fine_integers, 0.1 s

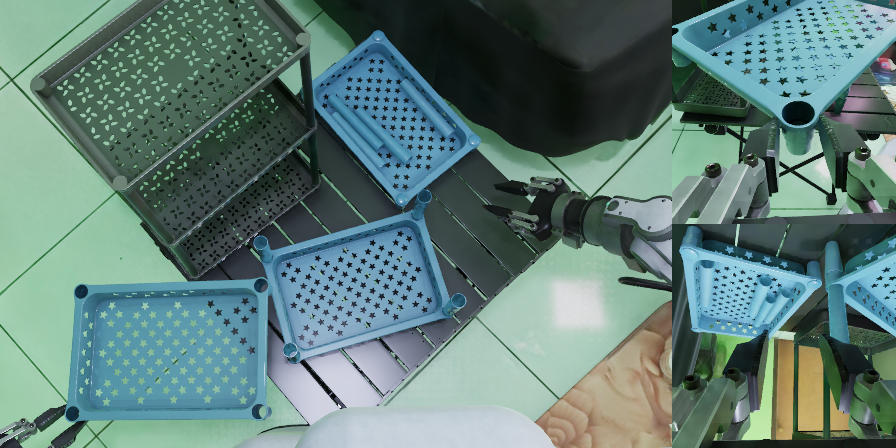R 427 -196 172, 37 63 -68, -86 51 -1, 36. L 108 399 231, 61 -69 -38, -71 -69 11, 24. Camera 103 47 1340, 24 0 -97, -1 -100 0
42672,-19649,17174,-11862,20645,5069,3642,10811,39890,23106,21073,-7933,13339,2424

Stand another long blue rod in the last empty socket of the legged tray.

42862,-19814,17347,-11847,20632,5052,3796,10819,39890,23110,21078,-7936,13335,0
